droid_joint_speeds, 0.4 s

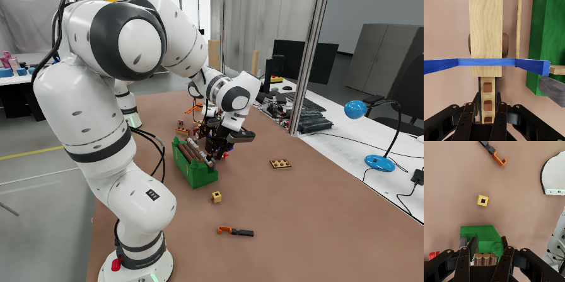R joints 32 -10 -3 -140 15 114 96, 309 -292 201, -35 10 -93, -91 -26 32, 50. L joints -41 33 -10 -102 8 131 27, 419 40 80, -4 2 -100, -99 -15 3, 32. Camera 53 -936 716, 30 79 -53, 93 -36 0

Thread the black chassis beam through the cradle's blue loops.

[0.00, 0.00, 0.00, 0.00, 0.00, 0.00, 0.00, 0.43, 0.00, 0.01, 0.00, 0.00, 0.00, 0.01, 0.00, 1.00]
